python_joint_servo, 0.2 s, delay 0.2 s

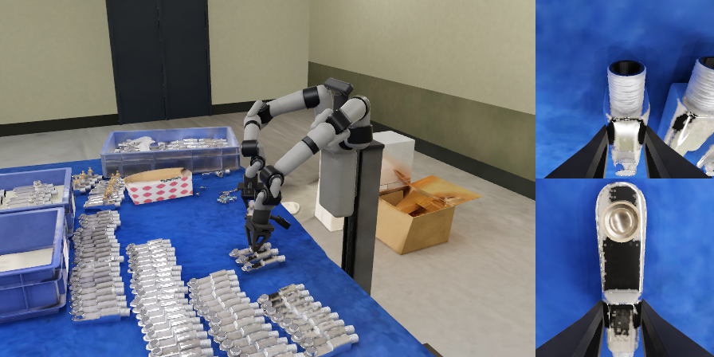R joints -74 15 -77 -91 79 77 4, 373 23 26, -1 -1 -100, 93 -37 0, 28. L joints -89 41 -110 -59 -53 -41 -5, 467 342 26, 24 2 -97, -12 99 -1, 28. Camera 908 1703 787, -32 -88 -34, -94 34 0
right.servo_j([-1.287, 0.255, -1.345, -1.593, 1.373, 1.349, 0.070])
right.gripper.move(0.028)
left.servo_j([-1.551, 0.710, -1.921, -1.034, -0.933, -0.714, -0.093])
left.gripper.move(0.028)

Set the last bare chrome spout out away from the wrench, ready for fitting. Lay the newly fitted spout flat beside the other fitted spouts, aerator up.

right.servo_j([-1.286, 0.253, -1.342, -1.591, 1.374, 1.350, 0.073])
right.gripper.move(0.042)
left.servo_j([-1.551, 0.710, -1.921, -1.035, -0.934, -0.714, -0.092])
left.gripper.move(0.045)
